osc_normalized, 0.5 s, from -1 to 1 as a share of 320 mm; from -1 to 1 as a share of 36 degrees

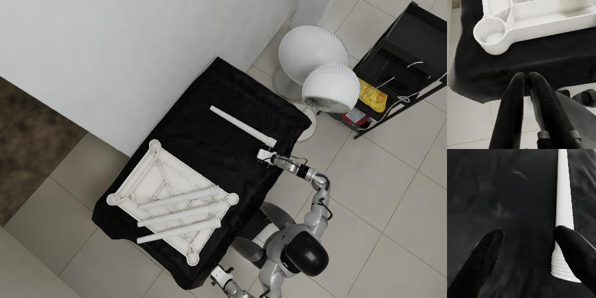R 392 -228 90, 73 15 -66, 42 -87 27, 60. L 143 306 63, 72 5 -69, 4 -100 -3, 0. Camera 279 118 1455, 18 -16 -97, -68 -73 0

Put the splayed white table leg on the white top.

[-0.004, -0.216, -0.028, -0.076, -0.007, -0.213, -0.74, 0.000, 0.000, 0.000, 0.000, 0.000, 0.000, 1.00]
